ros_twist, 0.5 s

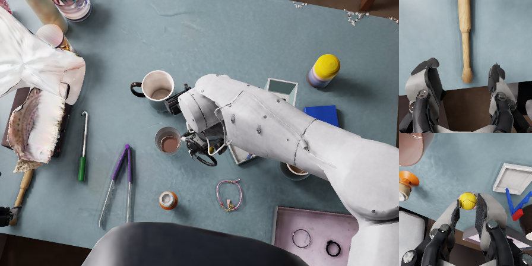R 377 3 106, -13 -2 -99, 65 -75 -7, 21. L 161 467 70, 36 -4 -93, -10 -99 1, 61. Camera 189 -6 1039, 23 4 -97, 17 -99 0

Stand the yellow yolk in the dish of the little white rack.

right_twist: {linear: {x: 0.099, y: -0.064, z: -0.021}, angular: {x: 0.05, y: 0.03, z: -0.14}}
right_gripper: {position: 0.018}
left_twist: {linear: {x: 0.000, y: 0.000, z: 0.000}, angular: {x: 0.00, y: 0.00, z: 0.00}}
left_gripper: {position: 0.062}
